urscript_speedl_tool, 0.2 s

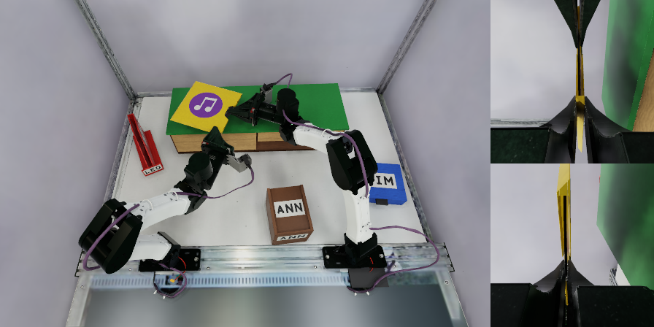R -59 719 622, -93 1 38, 0 100 -1, 3. L -109 720 534, 34 1 94, -1 100 0, 8. Camera 956, -2 87 50, 100 2 0

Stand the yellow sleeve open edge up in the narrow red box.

speedl(in_tool([-0.002, 0.000, -0.001, 0.00, -0.02, 0.00]), a=5) # right
rq_move(255) # right
speedl(in_tool([-0.010, -0.001, -0.002, 0.00, 0.00, 0.00]), a=5) # left
rq_move(255) # left
